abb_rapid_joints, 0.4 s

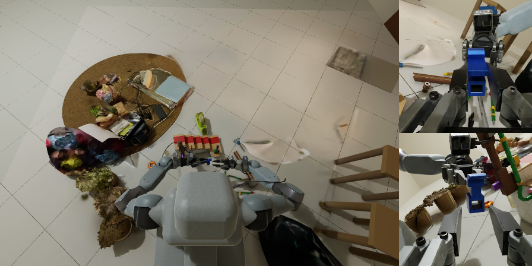R joints -47 38 -32 72 67 23 -70, 311 -101 262, 8 100 -3, 91 -8 -41, 32. L joints 57 -54 11 -83 -44 -3 58, 324 -46 282, 7 -100 -3, -91 -8 41, 20. Camera 27 25 1453, 41 -1 -91, 0 -100 2
T_ROB_R: MoveAbsJ [-46.6,37.8,-32.2,72.3,67.4,22.8,-69.6], vmax, fine, tool0;
T_ROB_R: g_MoveTo 31.8;
T_ROB_L: MoveAbsJ [57.1,-53.7,11.1,-83.3,-44.4,-3.1,58.1], vmax, fine, tool0;
T_ROB_L: g_MoveTo 19.8;

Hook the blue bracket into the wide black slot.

T_ROB_R: MoveAbsJ [-57.6,45.6,-30.5,70.3,89.0,17.4,-71.3], vmax, fine, tool0;
T_ROB_R: g_MoveTo 32.5;
T_ROB_L: MoveAbsJ [68.2,-58.9,4.6,-76.2,-67.4,-0.9,63.2], vmax, fine, tool0;
T_ROB_L: g_MoveTo 0.0;
